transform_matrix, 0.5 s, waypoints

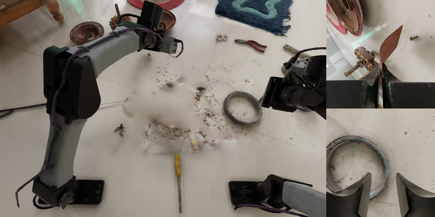R 301 -373 70, 57 -12 -81, -20 -98 0, 41. L 605 93 85, 72 -7 -69, -67 17 -72, 3. Camera 54 8 551, 41 1 -91, 1 -100 0
right matrix: 0.794 -0.204 0.573 0.301 -0.165 -0.979 -0.120 -0.373 0.586 0.001 -0.811 0.070; gripper: 0.041
left matrix: -0.166 -0.671 0.723 0.605 -0.983 0.171 -0.067 0.093 -0.078 -0.721 -0.688 0.085; gripper: 0.003

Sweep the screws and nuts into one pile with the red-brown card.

right matrix: 0.794 -0.204 0.572 0.300 -0.165 -0.979 -0.120 -0.373 0.585 0.001 -0.811 0.070; gripper: 0.040
left matrix: -0.180 -0.642 0.745 0.616 -0.981 0.176 -0.084 0.088 -0.077 -0.746 -0.662 0.077; gripper: 0.000
